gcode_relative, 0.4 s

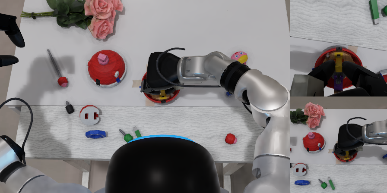R 305 0 77, 0 0 -100, -11 99 0, 9, tips -7 70 124, -11 87 122, -48 36 55. L 302 274 309, -5 -61 -79, 89 -38 24, 19, tips 17 71 123, 17 96 127, 51 47 52. Camera -1 2 845, 35 5 -93, -1 -100 -6

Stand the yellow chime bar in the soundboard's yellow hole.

T1 G91 G1 X0.3 Y0.6 Z-4.0 A-0.1 B0.3 C0.0 S0.0
T2 G91 G1 X0.0 Y0.0 Z0.0 A0.0 B0.0 C0.0 S24.0
